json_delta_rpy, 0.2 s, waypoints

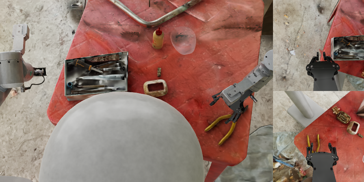R 407 -249 74, -37 44 -82, 74 68 3, 68. L 439 365 122, 41 10 -91, 24 -97 0, 19. Camera -18 -25 1108, 41 5 -91, 13 -99 0

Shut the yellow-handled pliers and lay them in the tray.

{"right": {"position": {"x": -3.2, "y": -21.0, "z": -3.7}, "rotation": {"roll": -1.0, "pitch": 0.5, "yaw": 2.4}, "grip": 0.99}, "left": {"position": {"x": -0.1, "y": 0.0, "z": 0.0}, "rotation": {"roll": 0.0, "pitch": 0.0, "yaw": -0.1}, "grip": 0.26}}
